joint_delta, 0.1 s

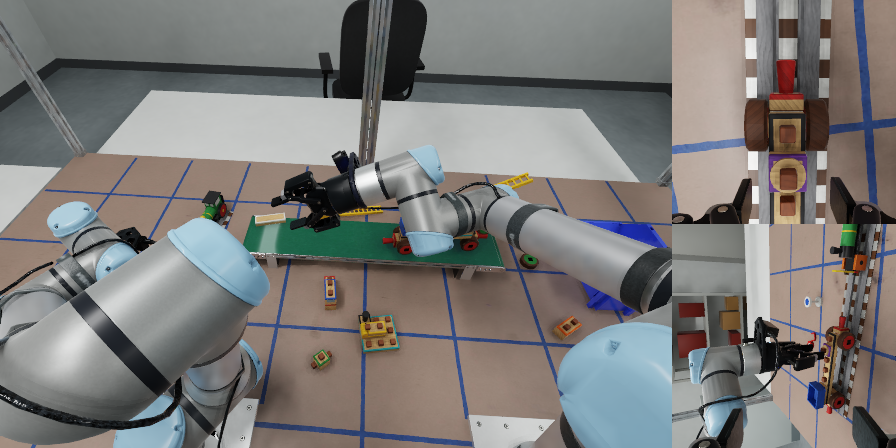R joints 114 -82 108 -151 -31 41, 383 190 374, -8 90 -43, 1 -43 -90, 73. L joints -34 -77 -135 -57 89 63, 304 571 112, -1 -2 -100, -13 -99 2, 57. Camera -110 57 897, 67 3 -74, 6 -100 1

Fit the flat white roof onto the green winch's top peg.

R500500500500500500499 L501510512478500501515
